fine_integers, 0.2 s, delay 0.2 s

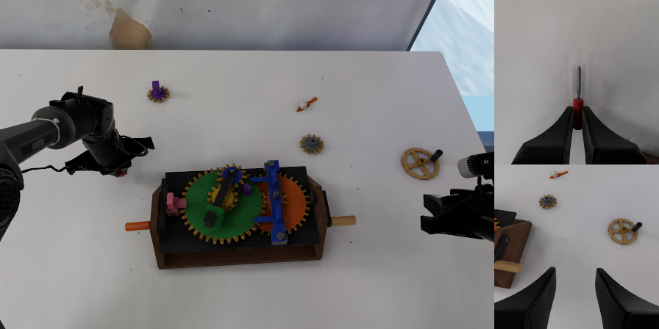R 237 -313 197, 65 14 -75, 20 -98 -1, 39. L 391 254 31, 14 8 -99, 38 -93 -2, 9. Camera 2 4 683, 52 -3 -85, -2 -100 2
23726,-31302,19732,-28469,-2765,-10860,3888,39136,25391,3139,-30277,-5877,-2333,892

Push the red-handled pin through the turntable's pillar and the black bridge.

23726,-31302,19732,-28467,-2781,-10847,4006,39477,25221,4812,-30375,-5817,-2518,0
